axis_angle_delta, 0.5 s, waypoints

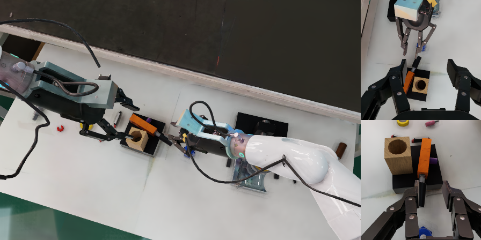R 491 83 124, 23 72 -65, 96 -26 5, 34. L 430 158 314, 9 -61 -78, -100 -4 -8, 61. Camera 232 5 931, 34 7 -94, 20 -98 0

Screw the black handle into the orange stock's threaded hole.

right position: 0.1 4.2 -4.0; rotation: 0.33 0.51 -0.80 7.0; gripper: 3.3
left position: -0.6 -0.8 1.3; rotation: -0.32 0.76 0.57 4.1; gripper: 6.2
